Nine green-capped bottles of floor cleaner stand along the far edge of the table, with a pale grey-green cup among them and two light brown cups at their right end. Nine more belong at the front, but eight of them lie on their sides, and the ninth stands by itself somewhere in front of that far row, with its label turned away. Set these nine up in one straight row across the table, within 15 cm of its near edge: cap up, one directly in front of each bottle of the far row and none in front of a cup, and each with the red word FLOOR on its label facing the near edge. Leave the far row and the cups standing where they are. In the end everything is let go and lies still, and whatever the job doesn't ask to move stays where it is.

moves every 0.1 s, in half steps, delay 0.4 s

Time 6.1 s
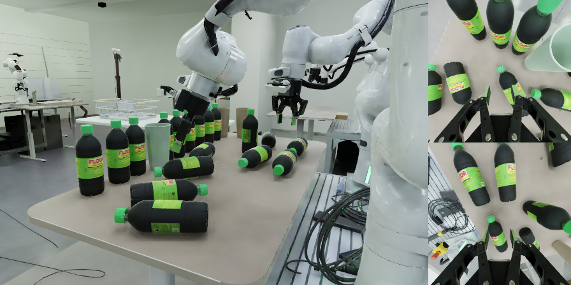C513 R571547525498600508425493566056e684445542 L468555460460592496495502600056e562447378

R506520489508488490500 L482506504500478500500
R503516497506492493500 L488508503500486500500
R504516500505494496500 L491512500500490500500
R503518501505494496500 L490514498500492500500
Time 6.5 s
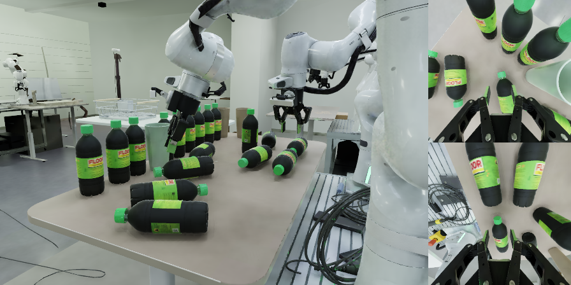C513 R574554520507598516416498554056e676444541 L463556461464593489471500596056e554450381

R502516499504496498500 L489510500500492500500
R500514500504496498500 L494508501500492500500
R502514499504496498500 L494508501500494500500
R502516499503496497500 L493510499500494500500
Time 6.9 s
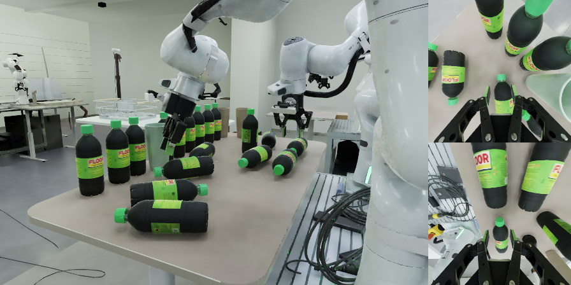C513 R575557519511597520413499549056e672444540 L461559461465593486463500593056e551452383

R500510500 L494506501
R498504501
hold
hold
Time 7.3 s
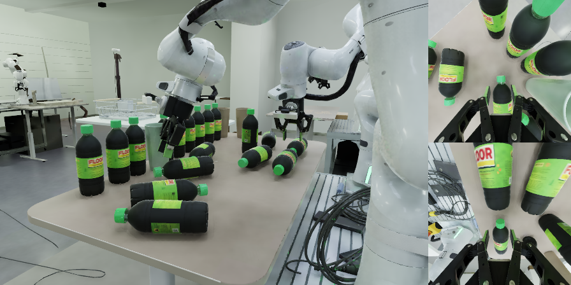C513 R575560519512597523412500547056e670444539 L460560461466593485458500591056e549453384

hold
hold
hold
R501526508 L489528496
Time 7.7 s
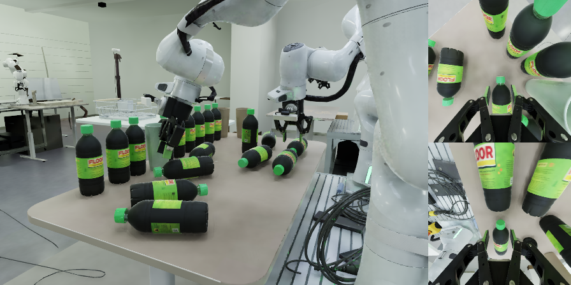C513 R575561519512597523411500546056e668444539 L459561461466593484457500591056e546454385

R505554515 L481556491
R504566518 L477570493
R504558514 L478560495
R505548511 L480548494
R505534506500500500460 L487532495501500502460
R500520504500500500460 L493518499500500500460
R498502501501500502460 L498498501500500500460
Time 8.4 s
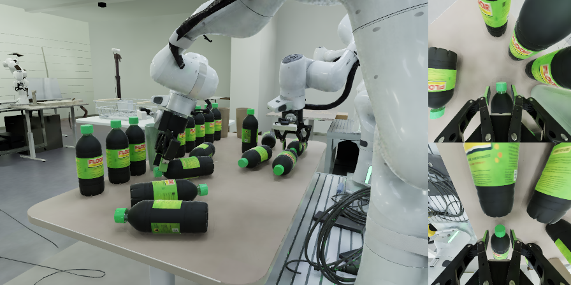C513 R577573522512597523411500546056e664444539 L455573459467593484457500590056e542457386

R500500500501500502460 L501498502500500500460
R500500500500500500468 L500500500500500500465
R502500499500500500469 L500502500500500500471
R504476505500500500469 L511470504501500497472
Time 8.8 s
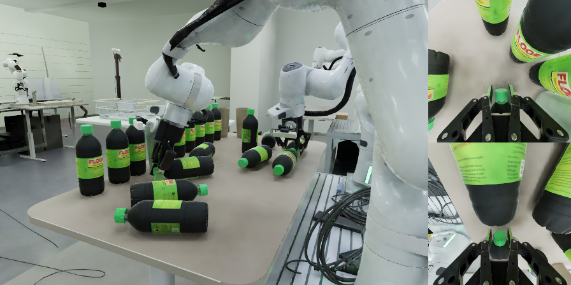C513 R577576523512597523411500546032e662445539 L454577459466593484457500590036e539459387

R508452512500500500469 L519440509502500495472
R504424529504508498490 L533410516509500481490
R501416541505516496490 L543408518515500469490
R498424554506526493490 L549422522519500460490
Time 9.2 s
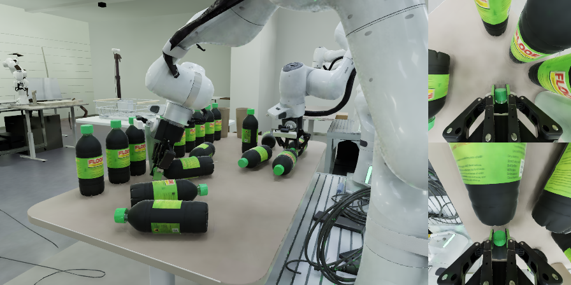C513 R577576523512597523411500546031e664445539 L454576459467593484457500590029e541457386

R498430558505532496490 L555426525518502463490
R509434564506532495490 L564432535517506464490
R516436563505530496490 L563440537515510465490
R527446560504530494490 L554458537513516470490
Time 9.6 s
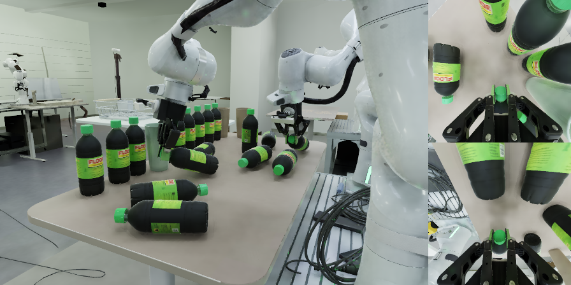C513 R577560531516596524417500556031e671444540 L462559463484598492457500590029e546454383

R529456555504528494490 L544466535511522475490
R526470539502520495490 L534476526507518481490
R531474534503520497490 L539478522506516480490
R542472540503524497490 L543478522507520477490
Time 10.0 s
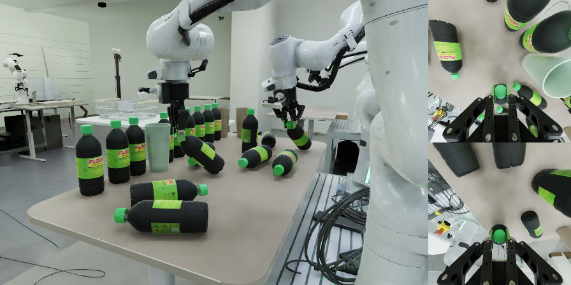C513 R579548545524594523432499573031e675444541 L474547470508600502463501593028e548453382

R541476536502520495490 L540480519506516480490
R537472529503520497490 L536476517504516480490
R538472520502522495490 L536472512504520480490
R538470520500518496490 L535470510504518480490
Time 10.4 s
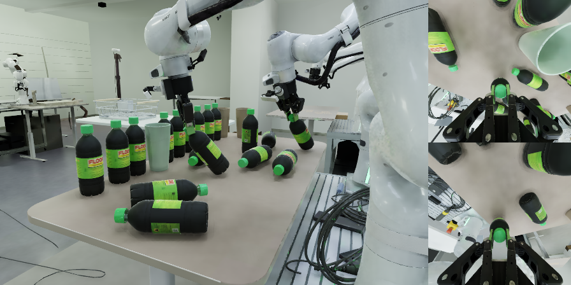C513 R587542555531593520447500585031e679445541 L484543475524597505478501598028e545454383

R529448515501522497490 L526446508502522486490
R526426508502530499490 L528420505501530488490
R516440501499520498490 L519436502499520494490
R506476499 L506476504501506497490
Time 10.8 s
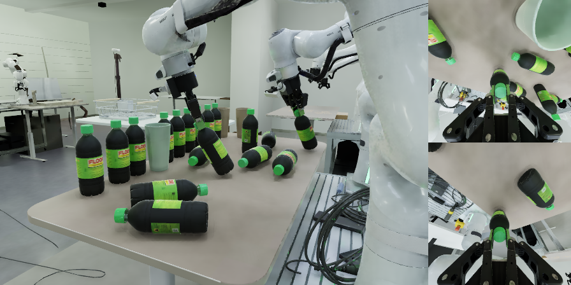C513 R594538560536592517458500591031e683445541 L490540477536593503490501599028e542456385

R501506497 L498508501
hold
R500492500 L503488501
R502496499 L504490500
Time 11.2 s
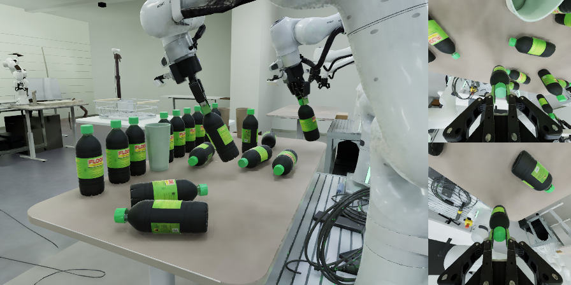C513 R597529561539591512470500595031e686446540 L493531477540591498503501600028e540457386

L503496501
hold
hold
hold
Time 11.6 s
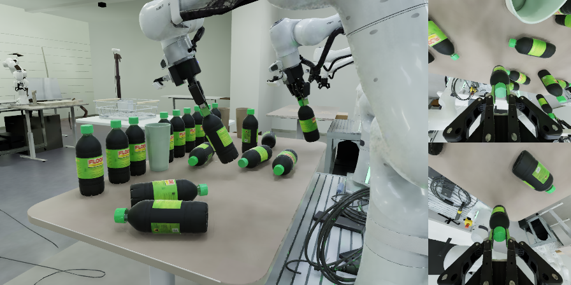C513 R597529561539591512470500595031e686446540 L494530477540591498503500600028e540458386

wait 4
R502500505500500504490 L512500483500514504490
R504502509497500508490 L526500466500530509490
R508504512496500511490 L537498455501536513490
R509506511498500510490 L535498456504534514490
R506506508498500510490 L529502458506534513490
R507504510498500510490 L529504458503536512490
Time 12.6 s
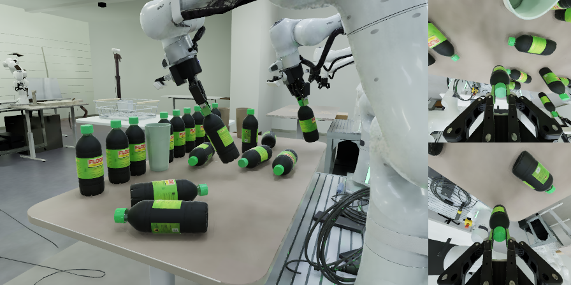C513 R597529561537592512470499595031e687446540 L496530475538592495514500599028e544456385

R508504512496502511490 L530502460505534511490
R507504510496502511490 L529502458505534511490
R506504508496500511490 L529502458507534510490
R507504510496500511490 L532500459507536510490
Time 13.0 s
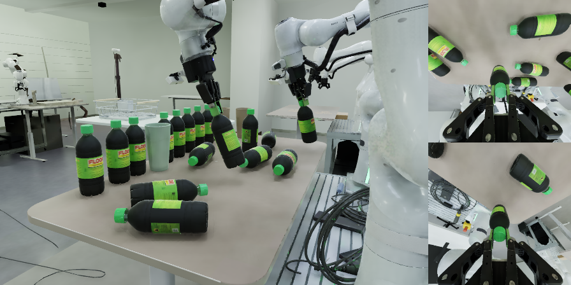C513 R598529563531595511470499596031e693447540 L503529467529595489540499592028e556449380

R507504510496500511490 L530500460509534509490
R507506510498500510490 L529502458509534509490
R506506508498500510490 L529502458510534508490
R506506508498500510490 L530502460510534508490
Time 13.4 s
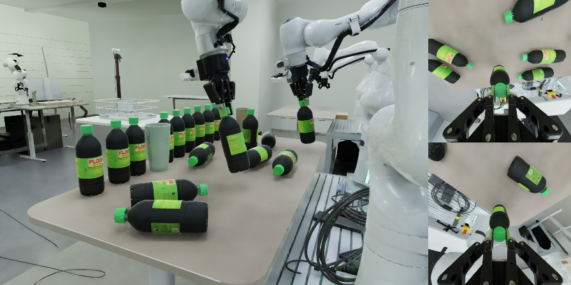C513 R599530565524597508471499596031e698449539 L510529459519597487562499578028e571446376

R507504510496502511490 L530500460512534508490
R504504509496502511490 L528500461511536506490
R503506507496500511490 L528502461511536506490
R503506507496500511490 L528502461511534506490
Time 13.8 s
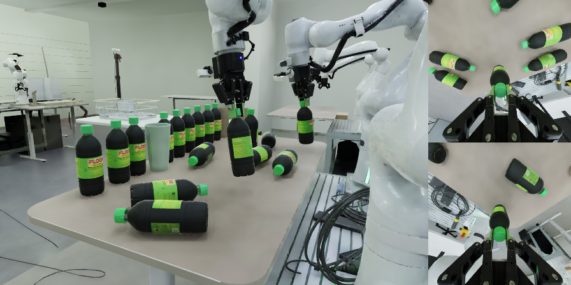C513 R600531567518598507471499596031e703451539 L516529451511599489580498560028e588445370

R503506507496500511490 L529502463513534505490
R503506507496500511490 L529502463512534503490
R502508504499500512490 L524506465512534503490
R502510504499500512490 L522508466512536501490
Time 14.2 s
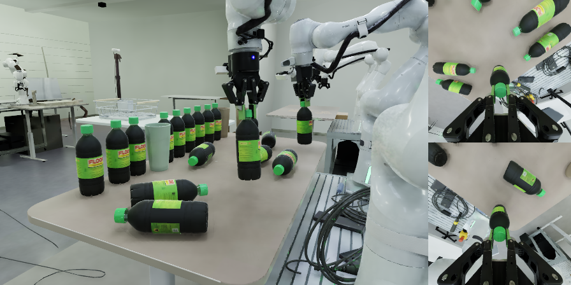C513 R601532569512599505472499596031e708454538 L523529444505600495593497536028e602447362

R503514501498500510490 L522512470513536500490
R501518502498502505490 L519514474513534500490
R498514501 L509512485509520500490
R497510499 L503514492504508500490
